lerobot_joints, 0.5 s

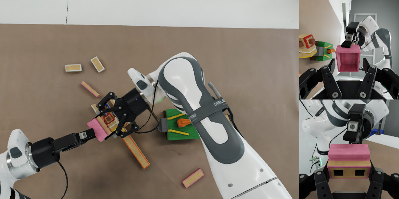R joints 37 32 -13 -86 84 83 -120, 450 138 266, -60 79 -14, 80 60 1, 64. L joints -6 -29 -5 -156 -104 117 36, 437 155 277, 38 -91 -15, 8 -13 99, 67. Camera 452 1 864, 15 -2 -99, 0 -100 2
{"right_j1.pos": 36.8, "right_j2.pos": 32.0, "right_j3.pos": -13.0, "right_j4.pos": -85.6, "right_j5.pos": 84.2, "right_j6.pos": 82.7, "right_j7.pos": -119.8, "right_grip.pos": 73, "left_j1.pos": -6.5, "left_j2.pos": -29.3, "left_j3.pos": -5.2, "left_j4.pos": -156.0, "left_j5.pos": -103.9, "left_j6.pos": 116.9, "left_j7.pos": 36.0, "left_grip.pos": 77}

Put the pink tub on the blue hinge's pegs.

{"right_j1.pos": 36.8, "right_j2.pos": 32.0, "right_j3.pos": -13.0, "right_j4.pos": -85.6, "right_j5.pos": 84.2, "right_j6.pos": 82.7, "right_j7.pos": -119.8, "right_grip.pos": 27, "left_j1.pos": -7.1, "left_j2.pos": -27.7, "left_j3.pos": -6.6, "left_j4.pos": -154.8, "left_j5.pos": -105.7, "left_j6.pos": 118.4, "left_j7.pos": 36.6, "left_grip.pos": 77}
